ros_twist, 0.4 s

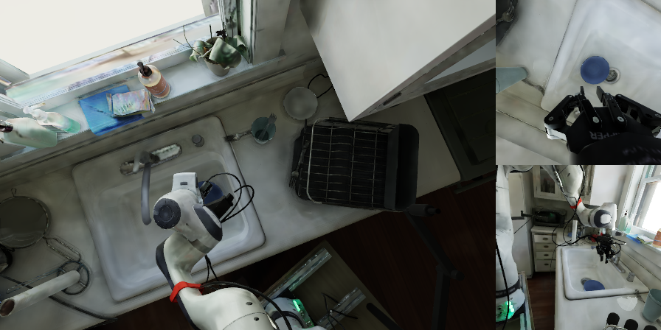R 543 -78 150, 4 -15 -99, -15 98 -15, 36. Camera 438 -192 1151, 9 -8 -99, -64 -77 0

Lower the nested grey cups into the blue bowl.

twist: {linear: {x: 0.037, y: -0.230, z: 0.054}, angular: {x: 0.00, y: 0.00, z: 0.00}}
gripper: {position: 0.035}
